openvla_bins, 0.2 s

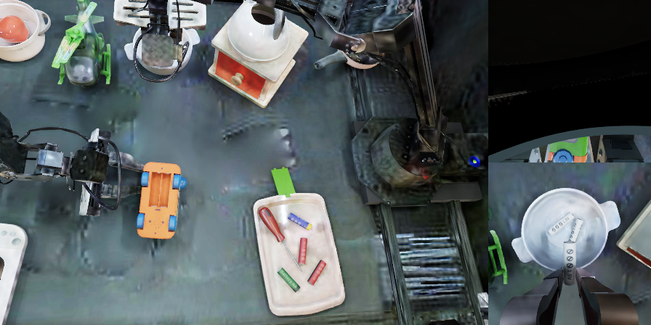R -152 -229 713, -15 31 94, 99 2 15, 13. L -188 34 709, 83 17 53, 7 -98 20, 22. Camera 713, 17 -34 -92

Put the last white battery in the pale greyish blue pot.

126 123 140 125 127 126 0 128 128 128 128 128 128 0
